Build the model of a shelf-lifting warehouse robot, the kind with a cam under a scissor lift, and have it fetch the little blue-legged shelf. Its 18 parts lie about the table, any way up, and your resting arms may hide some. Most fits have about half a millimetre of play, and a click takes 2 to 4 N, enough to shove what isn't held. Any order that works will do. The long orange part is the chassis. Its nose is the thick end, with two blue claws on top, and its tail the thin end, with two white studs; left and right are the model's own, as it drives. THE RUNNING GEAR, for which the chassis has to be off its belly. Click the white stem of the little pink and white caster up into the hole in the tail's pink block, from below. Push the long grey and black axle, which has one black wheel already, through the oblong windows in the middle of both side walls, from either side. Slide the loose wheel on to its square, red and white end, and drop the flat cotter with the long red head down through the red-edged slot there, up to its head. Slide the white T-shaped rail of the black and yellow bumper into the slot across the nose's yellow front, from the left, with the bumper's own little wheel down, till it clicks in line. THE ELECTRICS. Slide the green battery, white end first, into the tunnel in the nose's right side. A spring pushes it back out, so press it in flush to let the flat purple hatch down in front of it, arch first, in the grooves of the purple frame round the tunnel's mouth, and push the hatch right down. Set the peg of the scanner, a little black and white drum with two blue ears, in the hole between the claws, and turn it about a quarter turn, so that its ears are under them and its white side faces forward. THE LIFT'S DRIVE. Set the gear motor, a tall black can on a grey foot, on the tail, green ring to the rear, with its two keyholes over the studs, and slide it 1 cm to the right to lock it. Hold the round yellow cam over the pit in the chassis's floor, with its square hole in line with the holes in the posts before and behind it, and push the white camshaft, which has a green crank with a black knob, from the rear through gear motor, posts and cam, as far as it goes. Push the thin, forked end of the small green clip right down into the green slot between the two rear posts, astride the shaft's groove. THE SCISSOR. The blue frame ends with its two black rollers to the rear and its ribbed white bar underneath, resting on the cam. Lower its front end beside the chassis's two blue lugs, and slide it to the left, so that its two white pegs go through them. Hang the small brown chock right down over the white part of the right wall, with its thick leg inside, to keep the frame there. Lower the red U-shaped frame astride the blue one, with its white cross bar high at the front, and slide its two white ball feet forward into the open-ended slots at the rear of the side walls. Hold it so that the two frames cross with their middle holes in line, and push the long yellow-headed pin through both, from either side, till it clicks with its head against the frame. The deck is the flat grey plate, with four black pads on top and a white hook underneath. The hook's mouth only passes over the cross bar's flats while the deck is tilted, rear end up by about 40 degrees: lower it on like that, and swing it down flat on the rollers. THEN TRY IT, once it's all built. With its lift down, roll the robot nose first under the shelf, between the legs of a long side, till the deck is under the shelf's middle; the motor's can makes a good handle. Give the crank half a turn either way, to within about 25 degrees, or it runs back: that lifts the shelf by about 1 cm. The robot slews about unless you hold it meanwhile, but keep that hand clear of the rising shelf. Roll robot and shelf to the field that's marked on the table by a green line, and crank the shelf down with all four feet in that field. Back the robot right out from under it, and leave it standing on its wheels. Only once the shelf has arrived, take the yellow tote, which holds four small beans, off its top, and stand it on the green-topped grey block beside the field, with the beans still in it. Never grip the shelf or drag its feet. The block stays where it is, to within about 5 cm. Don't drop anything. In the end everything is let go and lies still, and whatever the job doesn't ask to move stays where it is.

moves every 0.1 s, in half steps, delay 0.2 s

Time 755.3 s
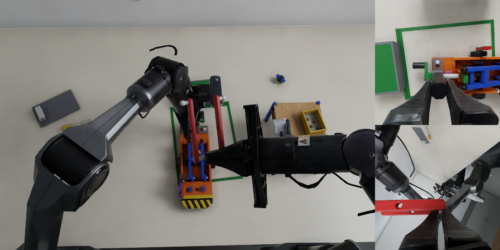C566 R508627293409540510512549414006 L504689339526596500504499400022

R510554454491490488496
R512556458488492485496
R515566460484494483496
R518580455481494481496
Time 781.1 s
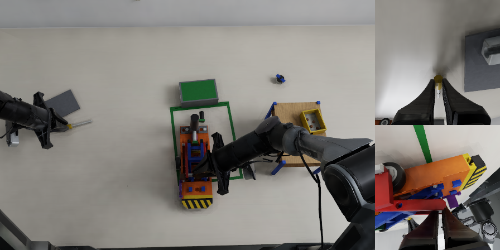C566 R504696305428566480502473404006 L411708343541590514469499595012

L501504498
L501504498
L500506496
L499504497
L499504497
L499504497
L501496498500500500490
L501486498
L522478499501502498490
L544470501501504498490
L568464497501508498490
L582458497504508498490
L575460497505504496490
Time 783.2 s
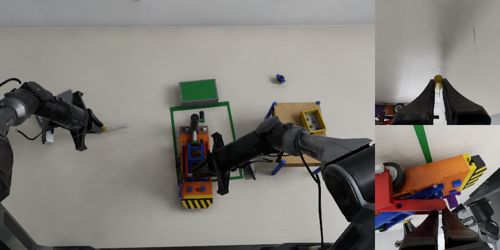C566 R504696305428566480502473404006 L439703338545589508482501598012

L554470484507500497490
L559470480507502497490
L573468473505504496490
L554472482506502494490
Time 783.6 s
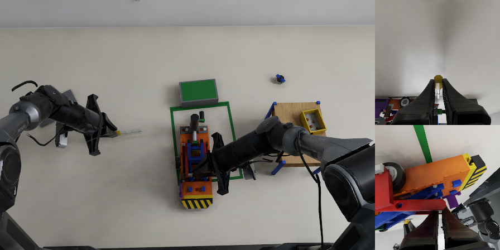C566 R504696305428566480502473404006 L449701334546589506486500599012

L551472478506500494490
L556472471506500494490
L568470462505504496490
L551472475505502496490
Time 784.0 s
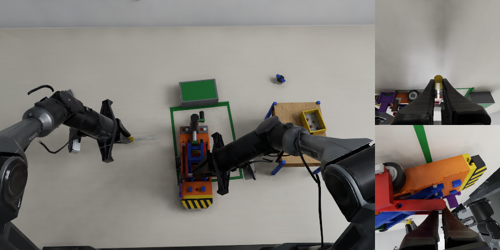C566 R504696305428566480502473404006 L459699329547588505490500600012

L548474471503500495490
L546476467503500495490
L548476464503500495490
L544476466504502493490
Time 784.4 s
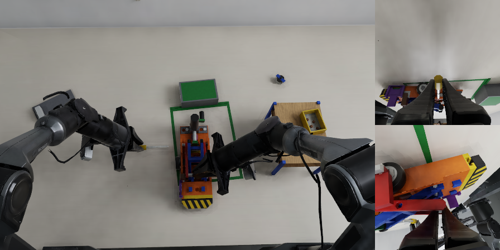C566 R504696305428566480502473404006 L468698323548588503494500600012

L527478484506498494490
L520486491505498496490
L516494493505498496490
L517496492505498496490
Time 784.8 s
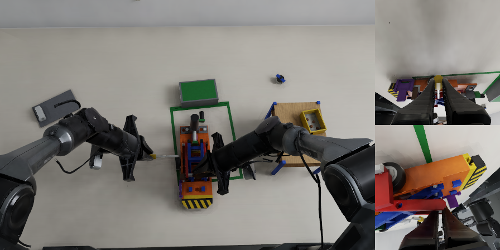C566 R504696305428566480502473404006 L474697317549587501497501600012

L514496492505498496490
L512496496
L507498500
L505500503
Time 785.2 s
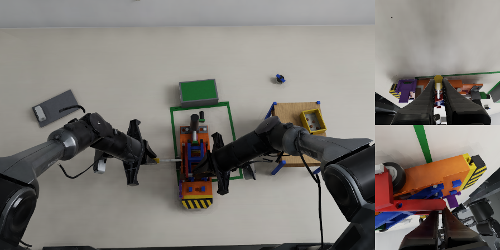C566 R504696305428566480502473404006 L476699314550587501497501600012

L503504507
L501504506
L501500506
L501496506
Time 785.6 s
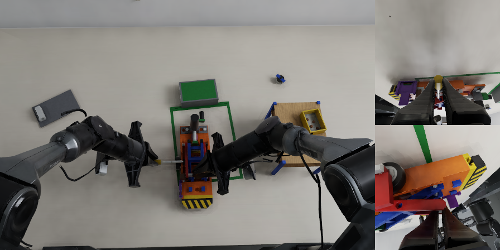C566 R504696305428566480502473404006 L477700314550587502497499600012

L501494506
L501494506
L500494504
L501494503
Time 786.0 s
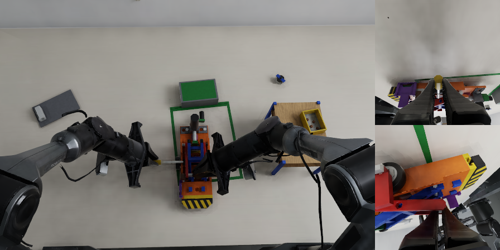C566 R504696305428566480502473404006 L477701314550586502497499600012

L499494502
L501494503
L499494502
L499494502
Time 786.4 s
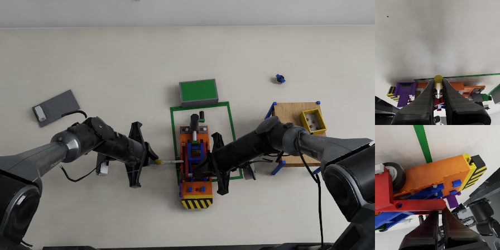C566 R504696305428566480502473404006 L477701314551586502497499600012

L499496502
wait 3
L502498501501502503490
L503496502500502504490
L504494505500500507490
L506492506499500509490
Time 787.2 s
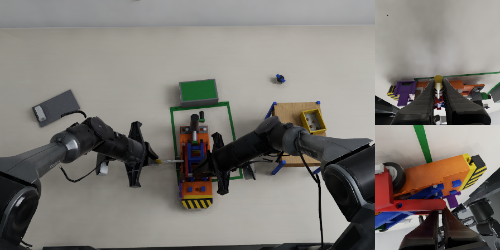C566 R504696305428566480502473404006 L477700314551586503496499600012

L506492506500502507490
L504494505
L502496504
L503496502
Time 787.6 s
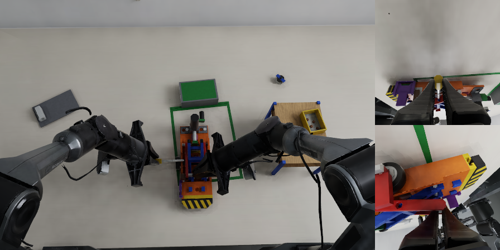C566 R504696305428566480502473404006 L477700315547588503496499600012

L503496502
hold
hold
hold
